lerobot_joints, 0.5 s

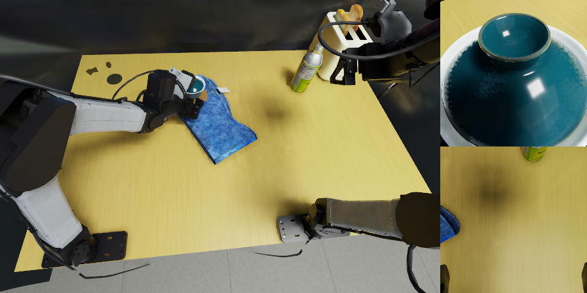R joints -14 78 99 -84 -7 -12, 278 -356 306, 46 1 -89, 1 -100 0, 98. L joints -33 113 61 18 0 -1, 441 27 72, 70 -45 -55, -53 -85 0, 95. Camera -33 -9 617, 45 -9 -89, -9 -99 5
{"right_j1.pos": -13.7, "right_j2.pos": 78.2, "right_j3.pos": 98.9, "right_j4.pos": -84.2, "right_j5.pos": -6.7, "right_j6.pos": -12.3, "right_grip.pos": 100, "left_j1.pos": -32.9, "left_j2.pos": 113.4, "left_j3.pos": 61.1, "left_j4.pos": 18.5, "left_j5.pos": -0.3, "left_j6.pos": -0.6, "left_grip.pos": 96}

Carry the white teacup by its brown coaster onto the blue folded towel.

{"right_j1.pos": -13.7, "right_j2.pos": 78.2, "right_j3.pos": 98.9, "right_j4.pos": -84.2, "right_j5.pos": -6.7, "right_j6.pos": -12.3, "right_grip.pos": 100, "left_j1.pos": -34.1, "left_j2.pos": 118.6, "left_j3.pos": 63.5, "left_j4.pos": 26.4, "left_j5.pos": -1.2, "left_j6.pos": -0.2, "left_grip.pos": 85}
